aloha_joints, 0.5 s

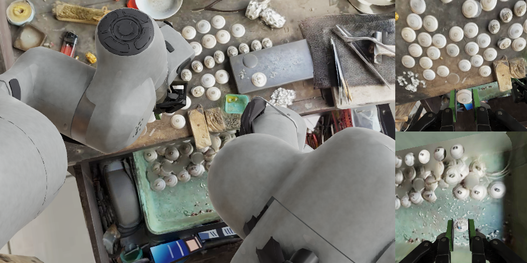R joints 60 40 -18 -142 155 154 -109, 314 -90 -129, 28 29 -92, 9 -96 -27, 25. L joints -2 6 -25 -143 4 148 -23, 417 93 86, 0 0 -100, -10 -99 0, 26. Camera 118 30 1101, 24 -2 -97, -8 -100 0
[-0.035, 0.103, -0.433, -2.501, 0.074, 2.586, -0.408, 0.30, 1.052, 0.700, -0.315, -2.483, 2.708, 2.680, -1.898, 0.28]

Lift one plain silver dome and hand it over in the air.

[-0.035, 0.103, -0.433, -2.501, 0.074, 2.587, -0.408, 0.00, 1.065, 0.720, -0.326, -2.471, 2.696, 2.693, -1.881, 0.00]
